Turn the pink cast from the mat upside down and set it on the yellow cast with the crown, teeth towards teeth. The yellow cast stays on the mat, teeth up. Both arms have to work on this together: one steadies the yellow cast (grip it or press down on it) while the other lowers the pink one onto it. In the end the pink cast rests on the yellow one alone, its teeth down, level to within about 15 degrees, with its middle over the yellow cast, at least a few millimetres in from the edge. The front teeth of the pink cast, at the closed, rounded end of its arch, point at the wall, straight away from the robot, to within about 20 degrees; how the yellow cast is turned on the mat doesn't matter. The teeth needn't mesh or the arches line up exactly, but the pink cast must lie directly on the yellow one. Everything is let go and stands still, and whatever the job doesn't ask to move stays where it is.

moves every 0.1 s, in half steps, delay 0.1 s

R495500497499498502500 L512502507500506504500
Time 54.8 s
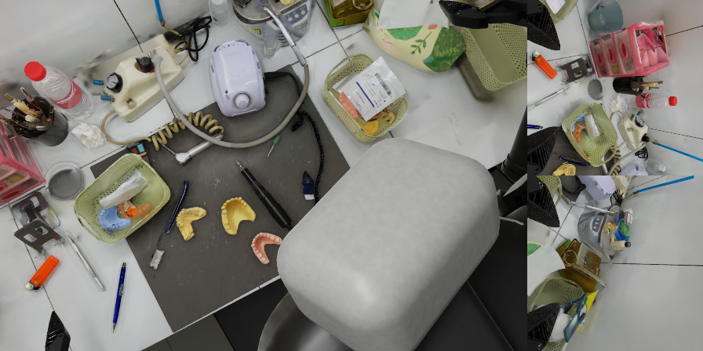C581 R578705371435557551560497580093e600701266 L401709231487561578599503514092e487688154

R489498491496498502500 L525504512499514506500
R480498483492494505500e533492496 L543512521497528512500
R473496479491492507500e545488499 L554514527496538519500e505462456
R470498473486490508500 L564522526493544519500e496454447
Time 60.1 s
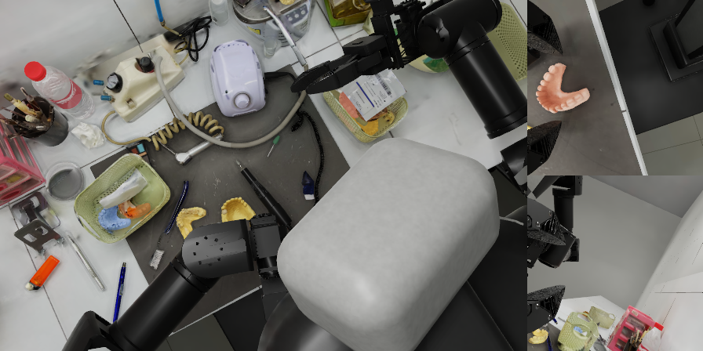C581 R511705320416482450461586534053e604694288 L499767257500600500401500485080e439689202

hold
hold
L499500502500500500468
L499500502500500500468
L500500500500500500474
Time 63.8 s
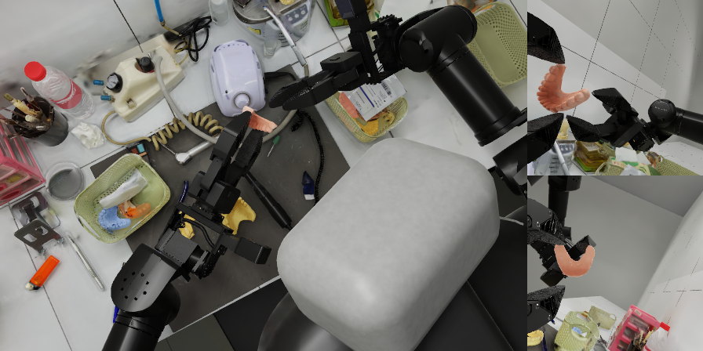C581 R502709314416481449461586534053e602695287 L495703310548487587528596499063e437683177

R500504500
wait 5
R490498497500502500500
R480494495498506499500
R469488489498506499500
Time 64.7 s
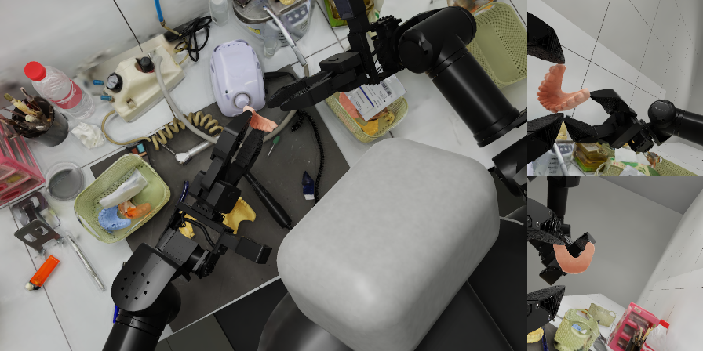C581 R500709314415483451462586535053e601695286 L495703310548487587528596499063e437683177

R465486484498506499500
R470486484
R478488487
R483492493
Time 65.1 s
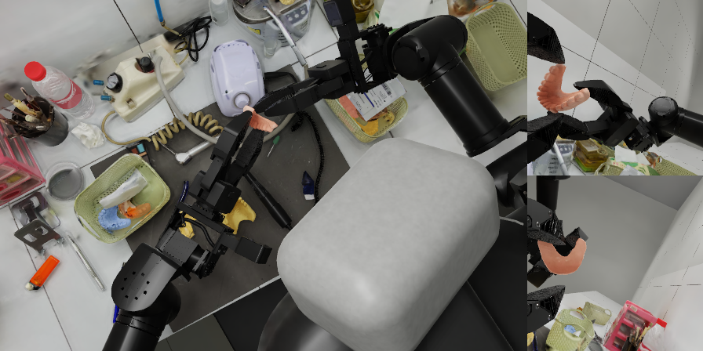C581 R494708311413483454465587535053e598697283 L495703310548487587528596499063e437683177

R488492493
R493494496499498502460
R497496498499498502460
R498498499500500500468
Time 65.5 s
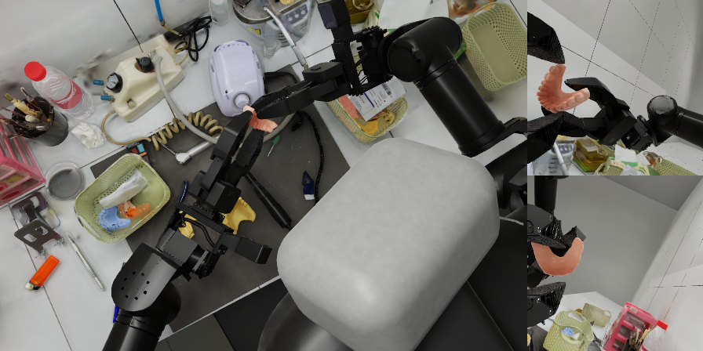C581 R492707310413483454464587535039e597698282 L495703310548487587528596499063e437683177

R500498500500500500480
R500498500500500500480
R500498500500500500480
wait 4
L500498500500500500524
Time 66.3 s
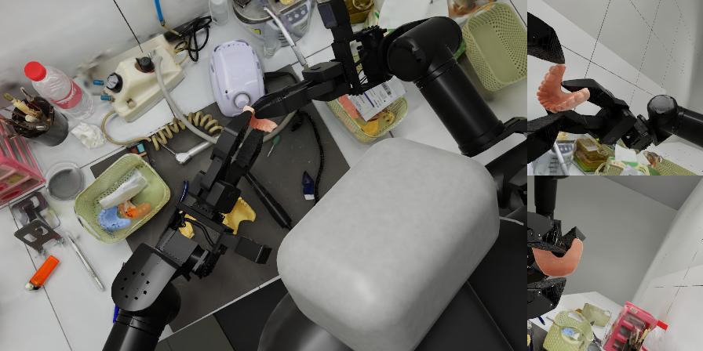C581 R492707310413483454464587535033e597698282 L495703310548487587528596499063e437683177

L500498500500500500524
L498500499500498500520
L498502499499498502508
hold
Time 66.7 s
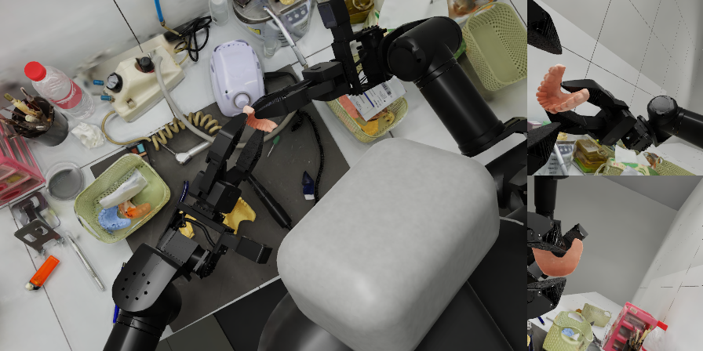C581 R492706310413483454464587535033e597698282 L495702310547487587529596499085e437683177

hold
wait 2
L490504485
L482506468
R504502500505498499490 L467516434498498496500
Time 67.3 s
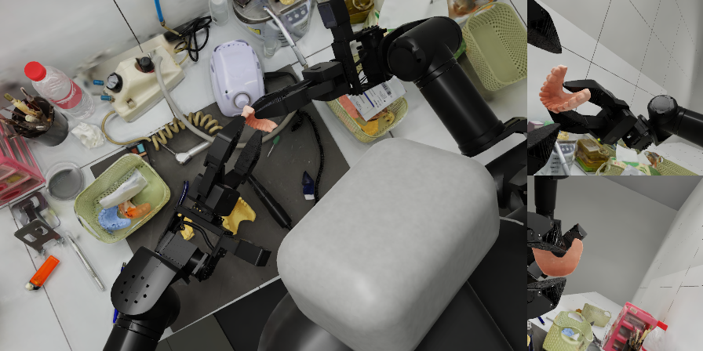C581 R492706310413483454464587535033e597698282 L494703308547487587528596499086e436681175

R508506502511496497490 L453522410495496492500
R509510501525494494490 L455534406486490485500
R508512495537490492490 L460534414481482477500
R503516488545488491490 L471534418478480471500
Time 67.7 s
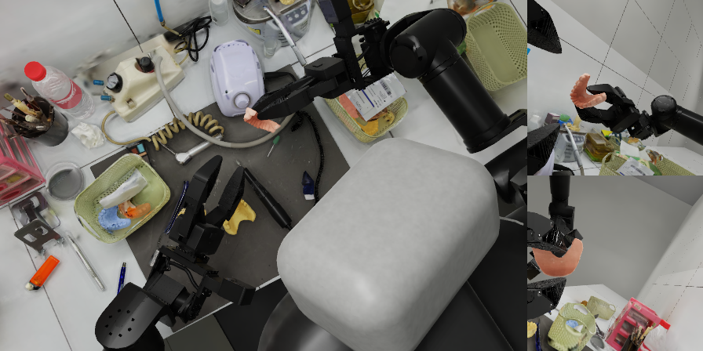C581 R493708310414492449466583545033e599696285 L484707292540488591536593497086e431670166

R499520481548486489490 L474538422477480468500
R496526475549486487490 L477540429477478468500e506466462
R493526473548486489490 L481544433474476469500e511472465
R489530468547486488490 L487544439475476467500
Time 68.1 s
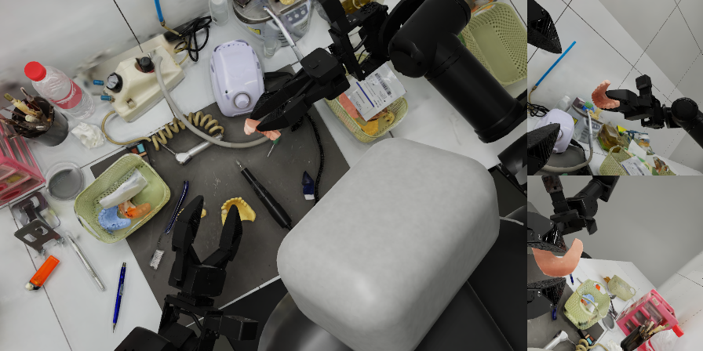C581 R493713307419518444467565568033e604693289 L478714277523495597558581490086e431662158

R487534467547486488490 L492546442476476465500
R485534463546486490490 L500550449476476465500
R484538460546486490490 L507552453475476464500
R483540458546486490490 L512552463476474462500
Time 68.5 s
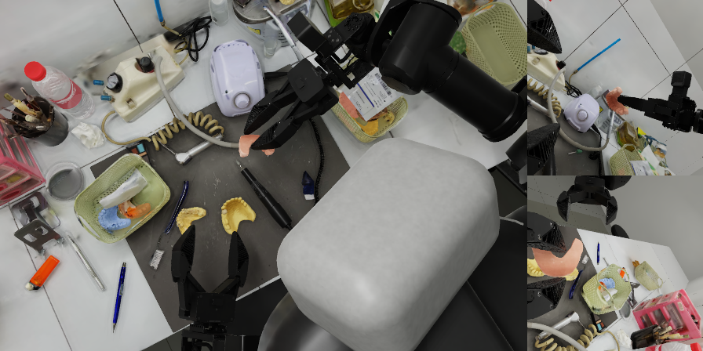C581 R490720301427544448465542584033e606691292 L476724266505509599577562490086e434660153

R482542455546486490490 L516554470476474462500
R482544455544486489490 L521554480476474462500
R482544455542486488490 L524554486475474464500
R482546455544486489490 L527552493476474462500
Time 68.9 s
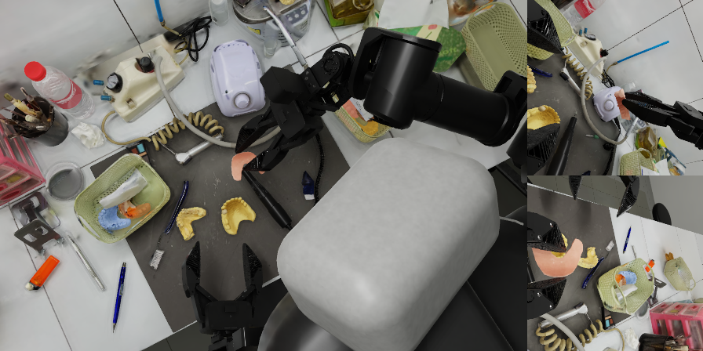C581 R486729294435565461461516591033e605690295 L478736261491528596592539498086e441663148

R482548455543486490490 L529552498477474463500
R483550453541486489490 L526550506479474465500e561532483
R484550456539486488490 L524548510479474465500e564532486
R485544459530486492490 L513542513481476470500
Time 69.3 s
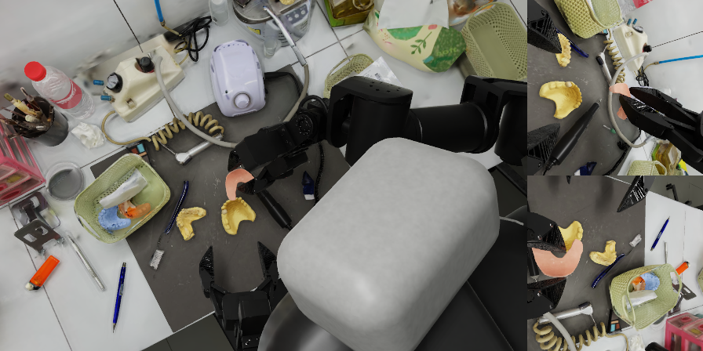C581 R482740287444580479454491588033e598690298 L483748260484548586598514511086e451669146

R488544465524490495490 L511538516483480474500
R496538479515496495490e480512486 L506526517492488486500
R498526480505496496490 L501518514499496495500
R501516491 L500514504
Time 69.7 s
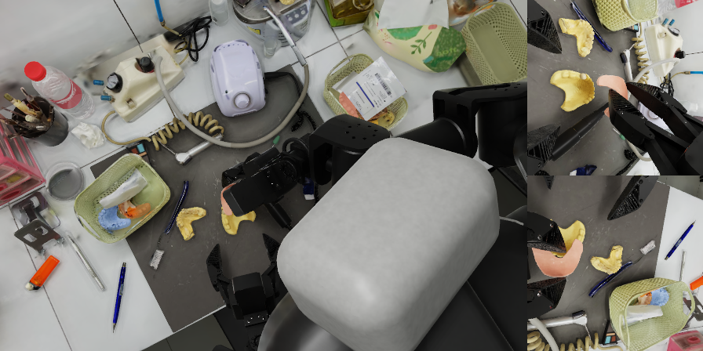C581 R480747282447584488449479583033e591691299 L485755262482558579598501521086e459674146

R501508498 L498504503
hold
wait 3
R500502496 L501508510
R501504491 L502518517
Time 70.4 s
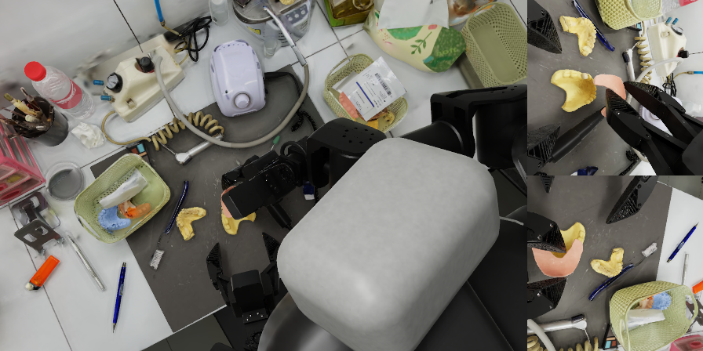C581 R480748281448585488448480583033e590692298 L485756263482559579598500522086e460676147

R501512487 L499526525
R500516484 L499530530
R500518484500498500490 L497526528
R500516488 L498520522
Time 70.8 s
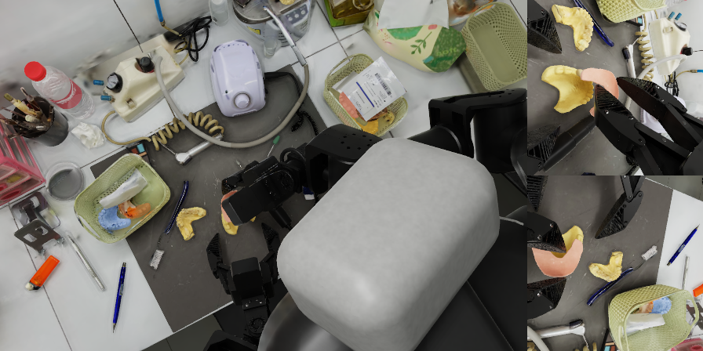C581 R479750278448584488448480583033e590693296 L484761269482559579598500522086e462680150

R502514497 L499514513
R501512498500498500490 L499510509
R501508498 L502508504498500499469
R504504500 L502504501500500500469
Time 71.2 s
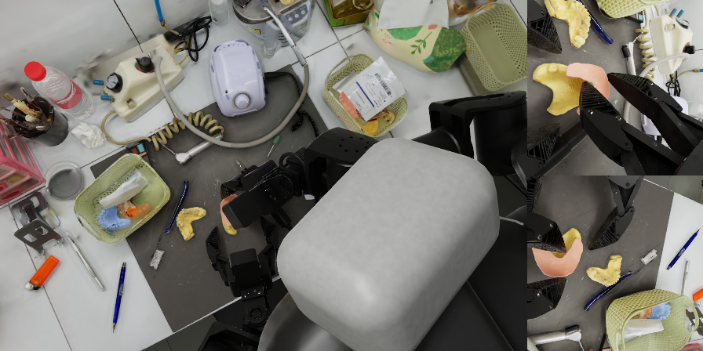C581 R479752277448584487447479582033e591693296 L484763272482559579598500522083e463683152

L503502499500500500475
L503502499500500500490
L504502498
L504502498
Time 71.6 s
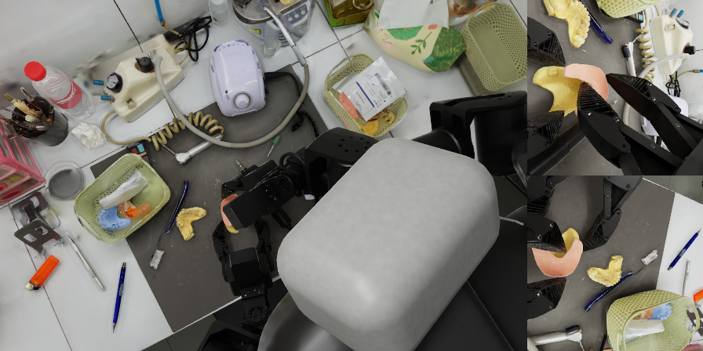C581 R479753277448584487447479582033e591693296 L484763272482558579598500522057e464683152

L504502498
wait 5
L503500499500500500528
L503498502500500500528
L501496503500500500522
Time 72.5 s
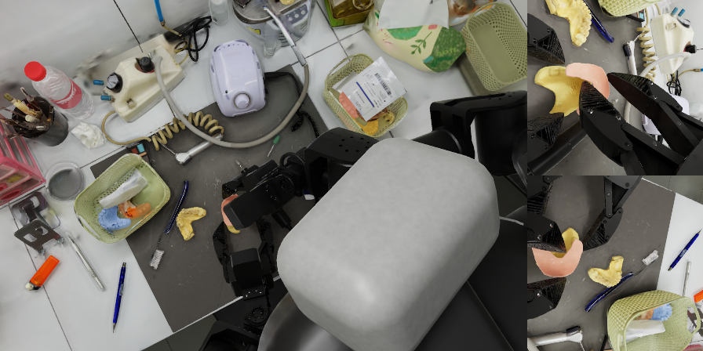C581 R480753277448584487447479582033e591693296 L484764272482559579598500522069e464683152

L498494503500500500509
L498494503
L495494504
L495494504
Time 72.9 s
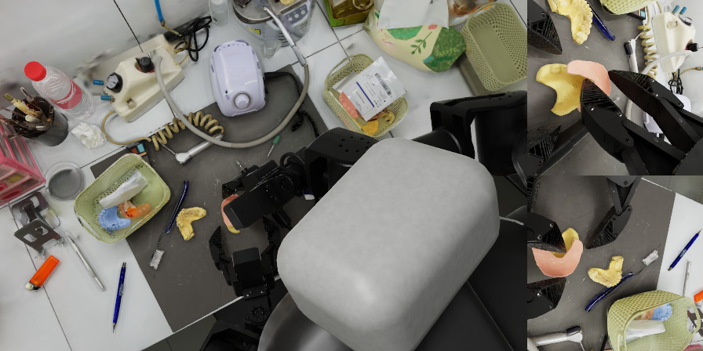C581 R480753277448584487447479582033e591693296 L485764271483559578598500521084e464683152

L495496504
L496498502
hold
hold
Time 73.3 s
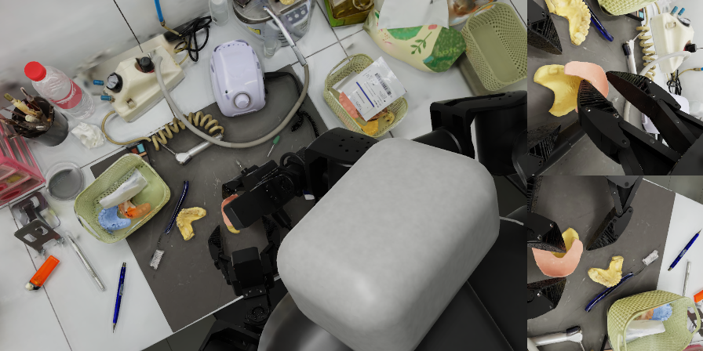C581 R480753277448584487447479582033e591693296 L485763272482559579598500522084e464683152

hold
R502502501500498500490 L502504504500494500500
R503504502500496500490 L504510509500490500500
R504504505500494500490 L508508507
R506502506 L505506503
R504502505 L503502499500500500471
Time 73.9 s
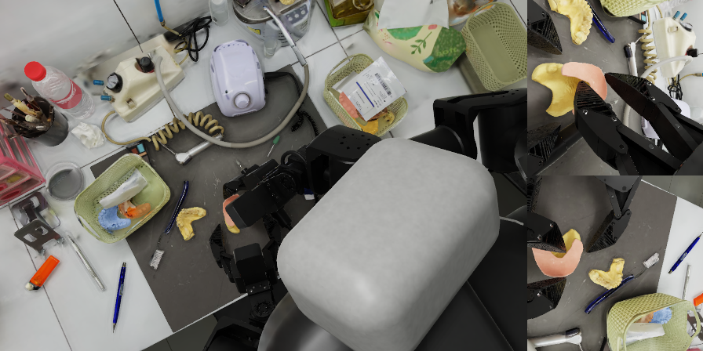C581 R480753277448584486445479581032e592692297 L484764273479559578597500526084e467685153

L504500500500500500471
L504500500500500500476
L504500500500500500488
L503500499500500500488
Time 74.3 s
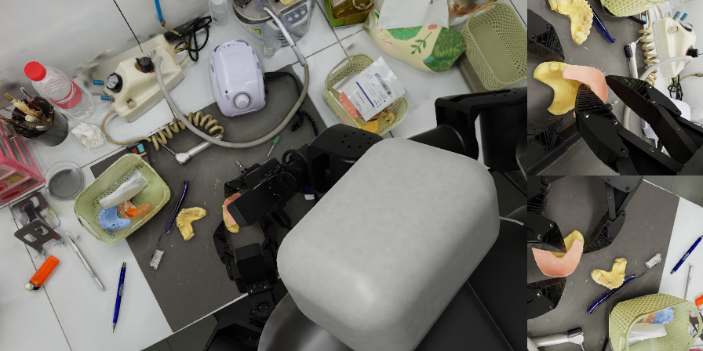C581 R481754278448584486444479581032e593692297 L485764273479559578597500526068e467685153

L501502498500500500488
L500502500
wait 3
R496504502502498504490
R492510502504498505490
R498514503
R498514499
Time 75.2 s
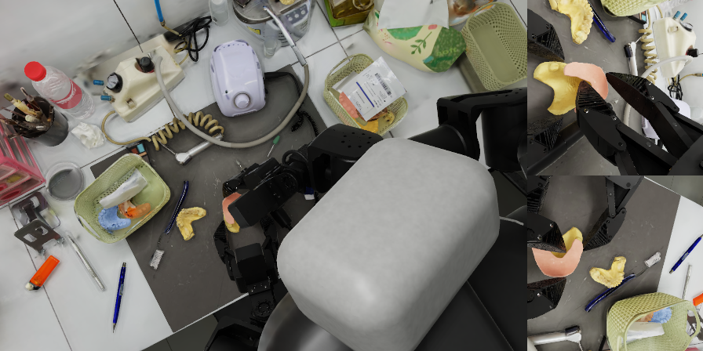C581 R480755278447584486444477580032e593692297 L485764273479559578596500526068e467685153

R498510499
R498508499
R498504499
hold
